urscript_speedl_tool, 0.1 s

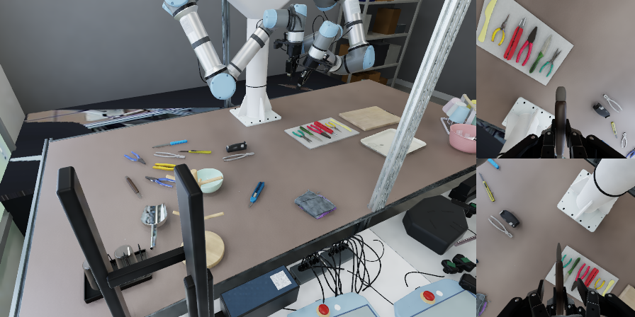R 274 433 1389, 0 100 0, 47 0 88, 62. L 316 478 1367, -29 94 16, -48 0 -88, 19. Camera 789, 0 56 83, 100 0 0

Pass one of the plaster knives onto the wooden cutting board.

speedl(in_tool([-0.002, 0.001, 0.003, 0.00, 0.00, 0.00]), a=5) # right
rq_move(76) # right
speedl(in_tool([0.000, 0.000, 0.000, 0.00, 0.00, 0.00]), a=5) # left
rq_move(255) # left
